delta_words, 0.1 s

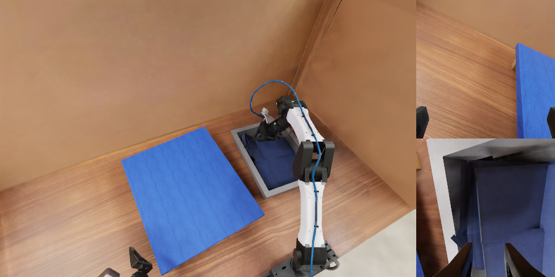R 225 807 608, -55 83 7, 83 53 18, 26. L -257 733 100, -54 23 81, 72 -36 59, 94. Camera 905, 0 80 60, 100 0 0

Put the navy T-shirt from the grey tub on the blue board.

R right 2 up 1 away 1 tipaway 1 ccw 1 tipleft 2 L right 0
